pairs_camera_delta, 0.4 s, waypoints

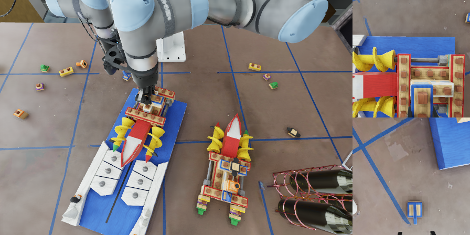R -277 -257 782, -5 42 91, -46 80 -39, 44. L -92 -69 562, -5 42 91, 28 -87 41, 32. Camera 705, 5 -42 -91

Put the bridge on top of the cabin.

R: position x=+0 y=+0 z=+1 rotation rx=-0.2 ry=+0.0 rz=-0.2 grip=+1 | L: position x=-18 y=+7 z=+22 rotation rx=+0.0 ry=+0.0 rz=+0.1 grip=-32
